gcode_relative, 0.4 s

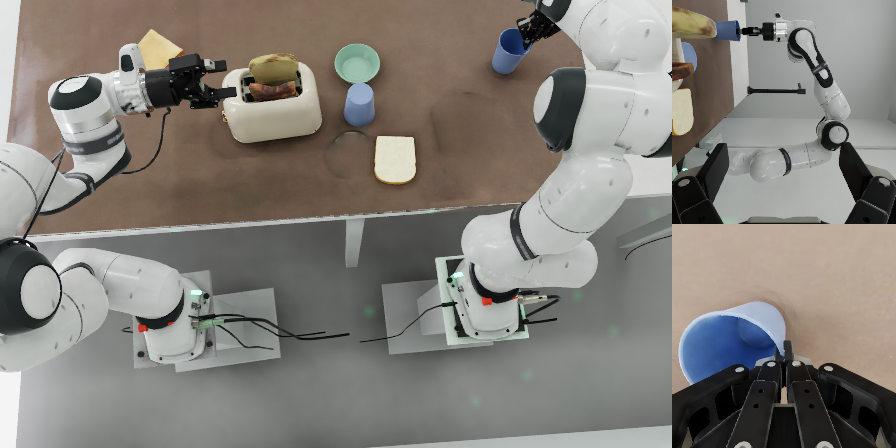R 561 -557 90, -2 10 -99, 8 -99 -10, 3. L 378 154 302, 8 -100 0, 1 0 100, 88. Camera -178 -26 1145, 27 -1 -96, -7 -100 -1

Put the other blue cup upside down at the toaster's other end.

T1 G91 G1 X-14.7 Y45.5 Z40.9 A8.8 B0.5 C0.0 S0.1
